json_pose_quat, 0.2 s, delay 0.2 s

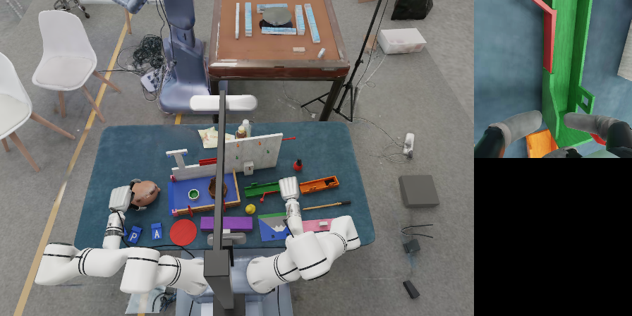R 409 -273 80, 40 -5 -91, 90 18 39, 20, tips 2 97 121, -12 116 149, -15 79 83, -30 81 74, -49 81 77. L 348 371 192, 42 -64 -64, 90 23 36, 102, tips 11 64 143, 22 157 146, 27 71 84, 38 80 72, 51 86 60. Camera -151 -24 1290, 52 -2 -85, -4 -100 0
{"right": {"position": [0.409, -0.273, 0.080], "rotation": [0.172, 0.632, 0.747, 0.115], "gripper": 0.020, "thumb": [0.002, 0.097, 0.121], "index": [-0.012, 0.116, 0.149], "middle": [-0.015, 0.079, 0.083], "ring": [-0.030, 0.081, 0.074], "little": [-0.049, 0.081, 0.077]}, "left": {"position": [0.348, 0.371, 0.192], "rotation": [0.411, 0.611, 0.668, -0.104], "gripper": 0.102, "thumb": [0.011, 0.064, 0.143], "index": [0.022, 0.157, 0.146], "middle": [0.027, 0.071, 0.084], "ring": [0.038, 0.080, 0.072], "little": [0.051, 0.086, 0.060]}}

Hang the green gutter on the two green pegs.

{"right": {"position": [0.414, -0.261, 0.067], "rotation": [0.183, 0.628, 0.750, 0.098], "gripper": 0.019}}
